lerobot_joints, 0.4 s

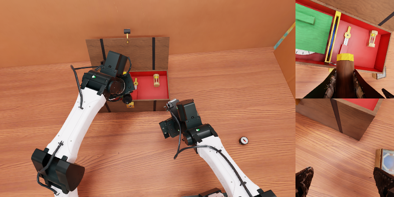R joints 14 78 48 -27 -8 -7, 325 -150 124, 49 25 -83, 39 -92 -5, 87. L joints -27 118 120 -64 1 -39, 447 24 222, 41 -22 -88, 15 -94 31, 26. Camera 62 -36 909, 43 -3 -90, -9 -100 -1
{"right_j1.pos": 13.6, "right_j2.pos": 78.3, "right_j3.pos": 48.0, "right_j4.pos": -27.4, "right_j5.pos": -8.0, "right_j6.pos": -7.0, "right_grip.pos": 90, "left_j1.pos": -27.0, "left_j2.pos": 118.4, "left_j3.pos": 120.0, "left_j4.pos": -64.0, "left_j5.pos": 0.7, "left_j6.pos": -39.4, "left_grip.pos": 27}

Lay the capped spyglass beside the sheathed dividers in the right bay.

{"right_j1.pos": 4.3, "right_j2.pos": 86.3, "right_j3.pos": 59.0, "right_j4.pos": -38.6, "right_j5.pos": -8.6, "right_j6.pos": -13.8, "right_grip.pos": 91, "left_j1.pos": -31.1, "left_j2.pos": 122.1, "left_j3.pos": 121.2, "left_j4.pos": -51.5, "left_j5.pos": -10.4, "left_j6.pos": -31.0, "left_grip.pos": 0}
